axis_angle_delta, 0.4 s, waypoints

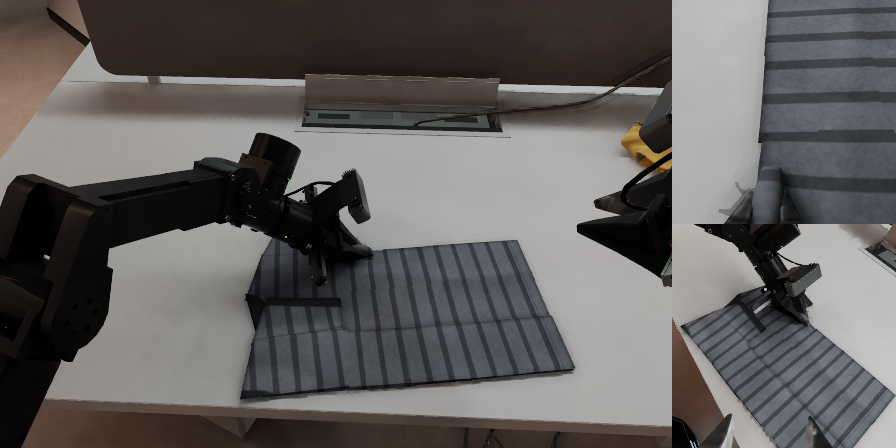R 315 -231 289, 47 70 -54, 82 -57 -2, 36. L 516 -28 15, 18 -77 -61, -98 -17 -8, 12. Camera -33 -36 608, 71 5 -70, 7 -100 0

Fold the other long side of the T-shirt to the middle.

right position: 0.0 0.0 0.0; rotation: 0.44 0.08 0.90 0.1; gripper: 3.7
left position: -1.1 -0.3 5.9; rotation: 0.94 0.13 0.30 1.7; gripper: 0.0
